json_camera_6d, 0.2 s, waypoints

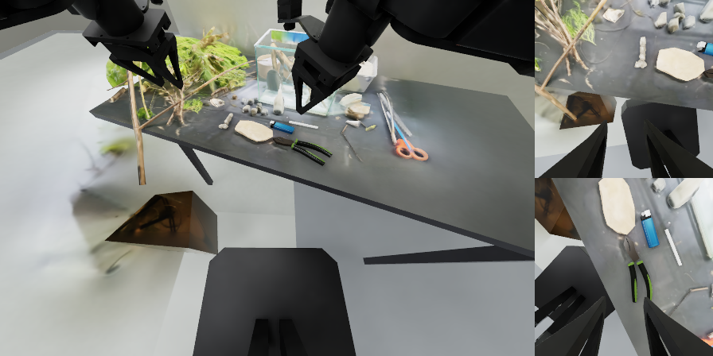R 77 -141 279, -18 33 93, 71 -61 36, 40. L -194 -191 293, 5 27 96, 98 18 -10, 39. Base. Camera 326, 0 -51 -86
{"right": {"position": [0.077, -0.141, 0.279], "rotation": [-0.683, -0.719, 0.128, 0.709, -0.609, 0.356], "gripper": 0.040}, "left": {"position": [-0.194, -0.191, 0.293], "rotation": [0.197, -0.945, 0.260, 0.979, 0.176, -0.102], "gripper": 0.039}, "base": [0.000, 0.000, 0.000]}

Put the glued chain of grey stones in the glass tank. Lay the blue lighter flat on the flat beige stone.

{"right": {"position": [0.077, -0.140, 0.279], "rotation": [-0.682, -0.719, 0.129, 0.709, -0.608, 0.357], "gripper": 0.040}, "left": {"position": [-0.194, -0.191, 0.293], "rotation": [0.197, -0.946, 0.259, 0.979, 0.176, -0.102], "gripper": 0.040}, "base": [0.010, -0.001, 0.000]}
